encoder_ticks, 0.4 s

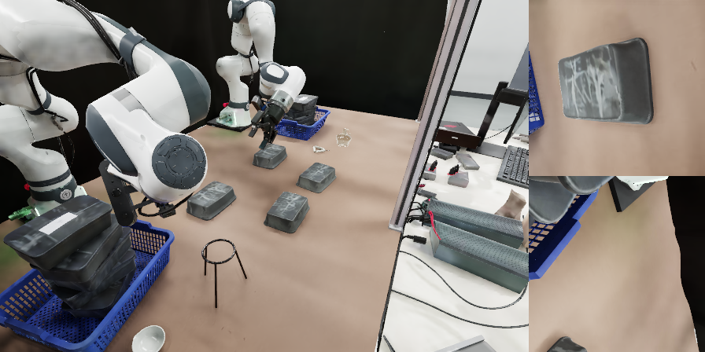R joints -14 28 8 -90 17 67 110, 450 -495 265, -73 39 -57, -50 27 82, 68. L joints -28 22 -14 -117 -73 140 -149, 427 3 185, -15 -76 -63, 13 62 -77, 87. Camera 948 -853 630, -42 75 -51, 87 49 0
1889,2363,2137,1019,2236,2805,3305,68,1727,2294,1890,722,1215,3642,349,87

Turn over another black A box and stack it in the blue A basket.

1912,2285,2134,843,2379,2983,3423,67,1727,2294,1890,722,1215,3642,349,87
